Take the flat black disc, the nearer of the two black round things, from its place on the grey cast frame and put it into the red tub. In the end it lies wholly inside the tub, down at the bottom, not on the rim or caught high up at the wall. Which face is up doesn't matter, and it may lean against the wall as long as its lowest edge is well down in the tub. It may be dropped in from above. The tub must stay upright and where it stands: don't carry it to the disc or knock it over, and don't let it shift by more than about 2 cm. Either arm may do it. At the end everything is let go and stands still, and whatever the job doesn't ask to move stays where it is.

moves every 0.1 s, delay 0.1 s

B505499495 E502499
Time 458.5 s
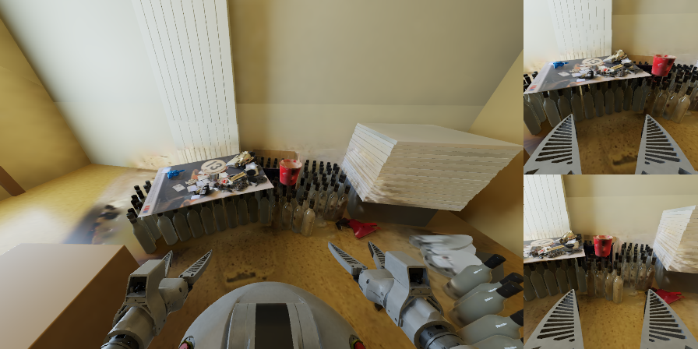C529 R571611327499534594600500501119e552562167 L441619325498539592600498502119e442559164 E500530

B510498493
B515497491
B518496490
B520495490
B521494490
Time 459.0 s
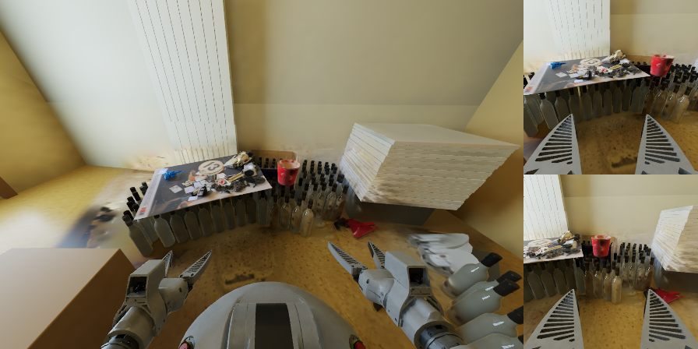C530 R574608323500534594600500501119e553559163 L444616321499539592600498502119e444556160 E500530

B521494489
B522494489
B522494489
B522494489
B522494490
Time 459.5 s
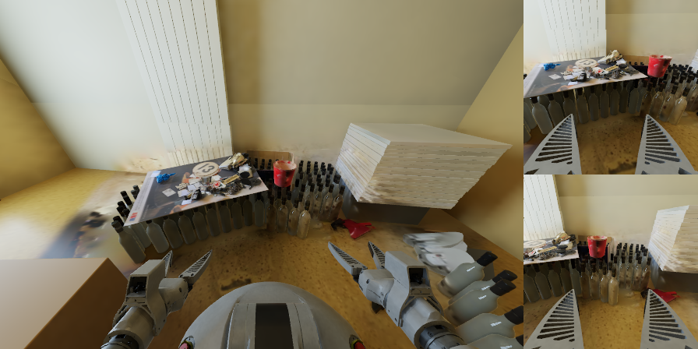C529 R571610329499534594600500501119e551561169 L441618327499539592600498502119e442558166 E500530

B522494490
B521494489
B521493489
B521493489
B522493490
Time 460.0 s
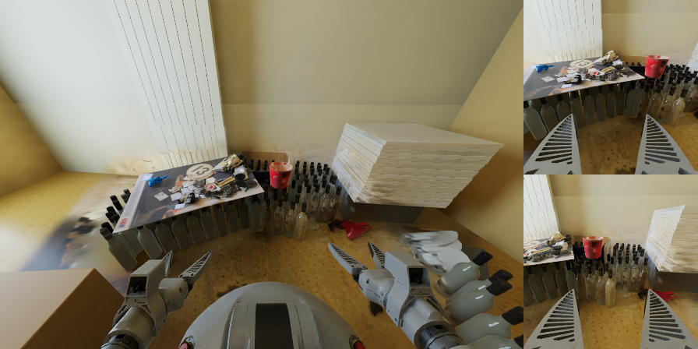C530 R572610328500534594600500500119e551562168 L442618326499539592600498501119e442559165 E500530

B522494490
B522494489
B522494489
B522494489
B522494489
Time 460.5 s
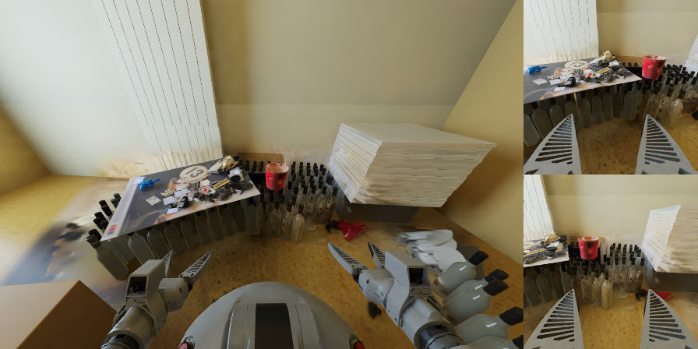C529 R573610326500534594600500500119e551561166 L443618325500539592600498501119e442558164 E500530

B522494490
B521494490
B521494490
B521494489
B522494489
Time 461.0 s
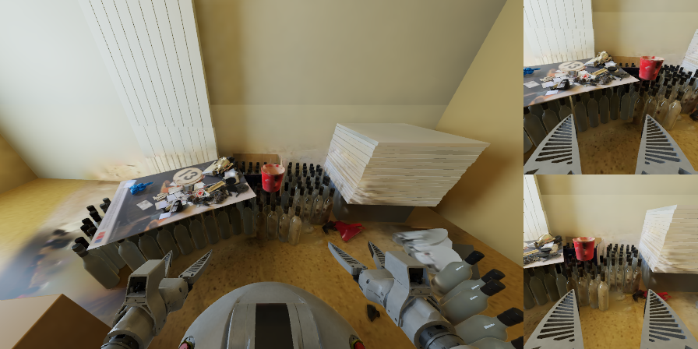C529 R571613328499534594600500501119e552564168 L441621325498539592600498503119e443562165 E500530

B522494489
B522494489
B522493489
B522493489
B522494490
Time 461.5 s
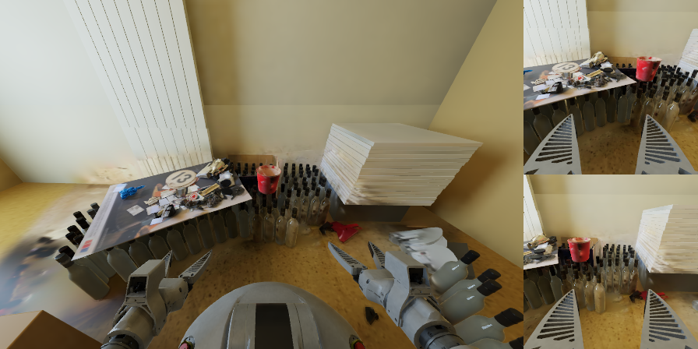C529 R573609327500534594600500500119e552560167 L443616326500539592600498501119e443557165 E500530

B522494490
B522494490
B522494489
B522494489
B522494489
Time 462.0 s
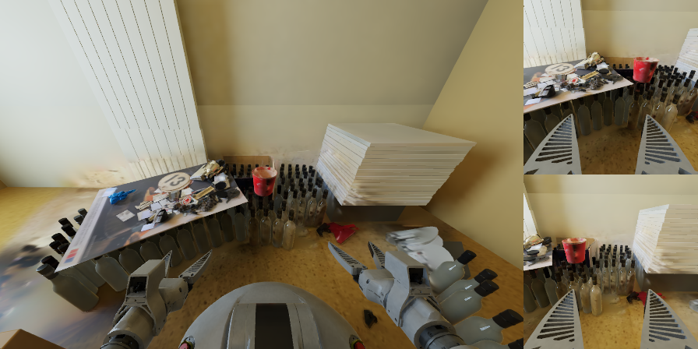C529 R571613328501534594600500499119e547564168 L441621328501539592600498500119e438562167 E500530

B522494489
B522494489
B522494489
B522494490
B521494490
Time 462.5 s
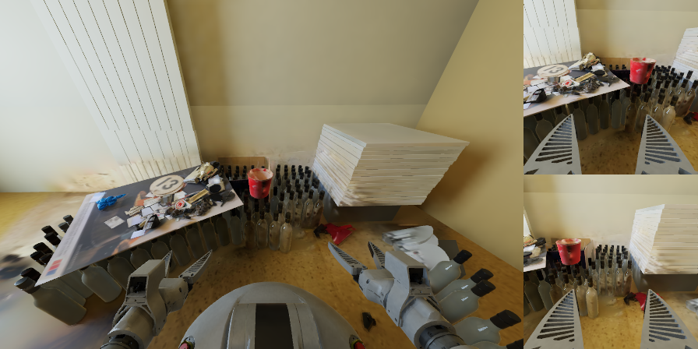C529 R573609330499534594600500501119e553560169 L443617328499539592600498502119e444558167 E500530

B521494490
B521494489
B522494489
B522494489
B522494489
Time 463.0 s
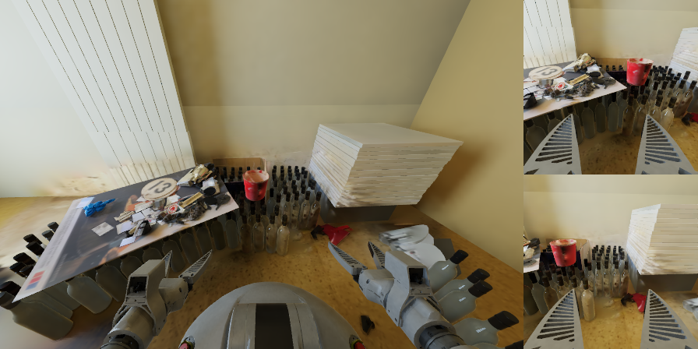C529 R574610328499534594600500501119e554561168 L444618326499539592600498502119e445558165 E500530

B522494489
B522494490
B522494490
B522494489
B522494489
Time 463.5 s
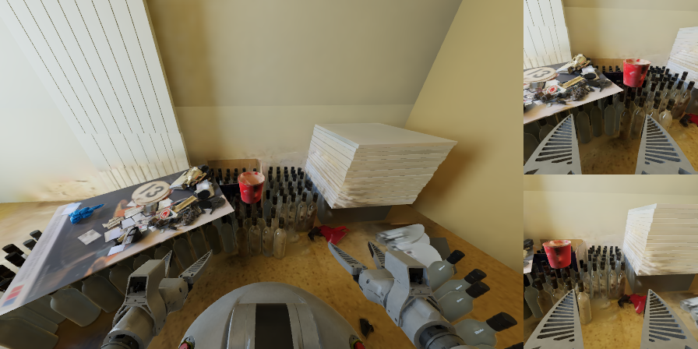C529 R573611325499534594600500501119e553562165 L443618323499539592600498502119e444559162 E500530

B522494489
B522494490
B522494490
B522494489
B522494489
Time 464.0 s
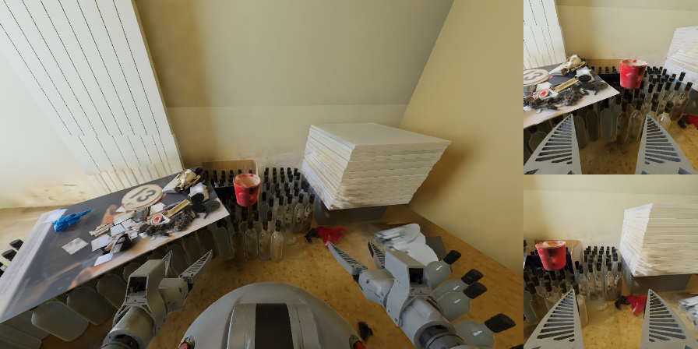C529 R575611329499534594600500501119e555562168 L445619326499539592600498502119e445559165 E500530

B522494489
B522494489
B522495489
B522495489
B517496493
